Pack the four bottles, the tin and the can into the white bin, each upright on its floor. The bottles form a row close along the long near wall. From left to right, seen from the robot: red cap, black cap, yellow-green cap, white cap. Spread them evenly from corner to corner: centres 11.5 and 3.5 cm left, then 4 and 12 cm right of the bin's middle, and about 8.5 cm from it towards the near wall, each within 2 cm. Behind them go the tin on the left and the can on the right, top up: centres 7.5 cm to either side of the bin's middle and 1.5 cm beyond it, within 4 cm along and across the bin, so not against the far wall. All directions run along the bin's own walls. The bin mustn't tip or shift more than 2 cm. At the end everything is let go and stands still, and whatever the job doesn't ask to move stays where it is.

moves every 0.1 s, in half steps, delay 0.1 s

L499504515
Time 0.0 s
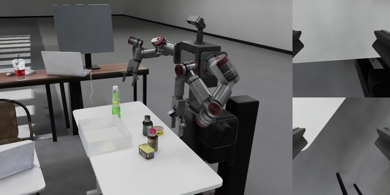C520 R459676808469595492416476549082e480631864 L541676591499600503468497595082e578630561

L498508529
L494516562e478488507
L492522586e465486515
L489526605
L485530622
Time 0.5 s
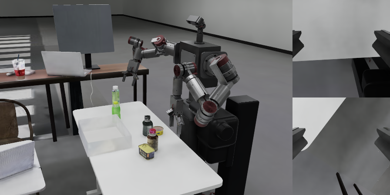C520 R459676808469595492416476549082e480631864 L540680605500600503467497594082e572629565

L480534629502510494500
L476536630503514491500e421504582
L465536625502526490500e425496588
L453534617498538493500
L440532593494530521500
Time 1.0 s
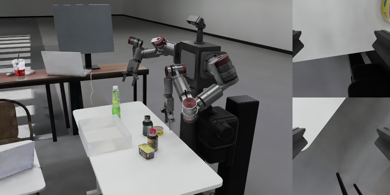C520 R459676808469595492416476549082e480631864 L533690637506600503482498598082e555632583

L433528571493518549500
L437522545492510561500
L440520529493506566500
L455516524495502560500
L471514526495498554500e543566529
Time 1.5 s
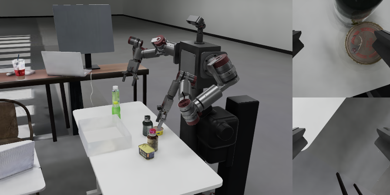C520 R459676808469595492416476549082e480631864 L514696652455589498494499600082e555641596

L504506525495496549500e560584545
L533500525497496548500
L550498520498498535500
L553494513497498526500
L567490516500498513500
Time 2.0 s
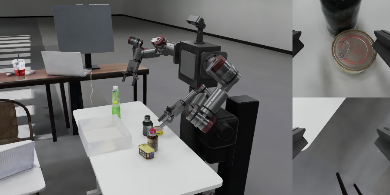C520 R459676808469595492416476549082e480631864 L519695657426567494492500600082e566656605

L579488518
L558498515
L537508509
L514504503
Le518508502
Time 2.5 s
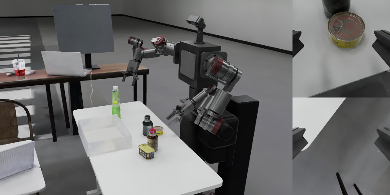C520 R459676808469595492416476549082e480631864 L532693660424565494492500600082e578664613

Le517506500
L501502496
hold
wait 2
L489508500498502499500
L480516503498504499500
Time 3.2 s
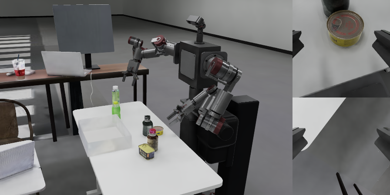C520 R459676808469595492416476549082e480631864 L532694661424565495493500600082e580665611

L464528506499510502500e510496455
L452538508499512502500e509490441
L452544497498506499500
L450544497
L455536496
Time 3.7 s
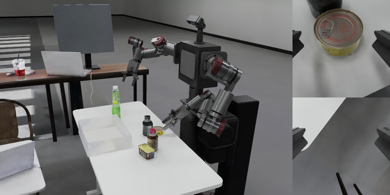C520 R459676808469595492416476549082e480631864 L522703663424565500500500600082e580663603

L461528496e501494481
L472522496e507498486
L480518497
L488510498500500500460
L496504499500500500460
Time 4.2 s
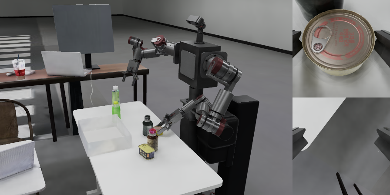C520 R459676808469595492416476549082e480631864 L514709662424565499500501600078e579661600

L498500499500500500460
L500500500500500500460
L501500498500500500460
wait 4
L498486510
L499472519500502500490
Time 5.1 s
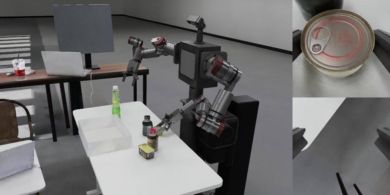C520 R459676808469595492416476549082e480631864 L514709662424565499500501600075e578661600

L496444539502510501490
L491422554502518501490
L461412571502530501490
L434414580502540501490e440460495
L407426574502538501490e435450485
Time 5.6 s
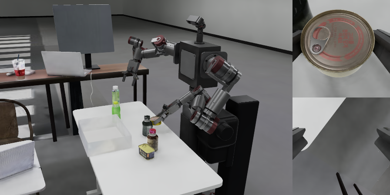C520 R459676808469595492416476549082e480631864 L509693674425565512517502598075e569657605

L393444570504532501490
L380458560501518503490
L374466554501506503490
L370464546502494501490
L369466531502486501490
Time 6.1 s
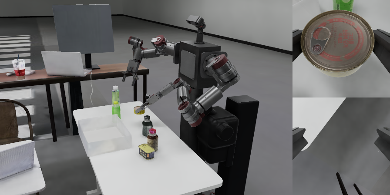C520 R459676808469595492416476549082e480631864 L480683690429565526535501594075e553644606

L369460507501484503490
L371458485501482503490
L381458454499488502490
L389458436
L398460413
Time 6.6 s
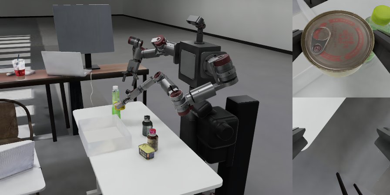C520 R459676808469595492416476549082e480631864 L448674686426565517524502597075e542631615

L404462401
L410482397
L412498397
L433530420
L452554444
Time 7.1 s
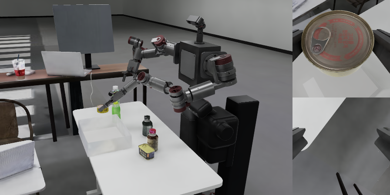C520 R459676808469595492416476549082e480631864 L422671659425564516522501597075e540623607

L478556473
L495546492
L499524502
L499508502
hold
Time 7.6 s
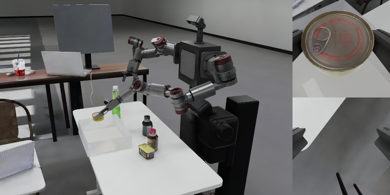C520 R459676808469595492416476549082e480631864 L420681656425565516522501597075e541626607

hold
hold
L500516500
L502532501
L502558501
L502578501
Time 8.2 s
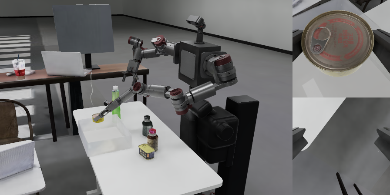C520 R459676808469595492416476549082e480631864 L419685656425564517523501597075e542628608

L504586501
L503584503
L502568505
L504550506
L503534503
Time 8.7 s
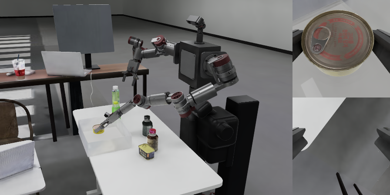C520 R459676808469595492416476549082e480631864 L419704656425564516522501597075e544635615

L501526503
L501514503500500500514
L503506503501500498508
L501502503500500500507
hold
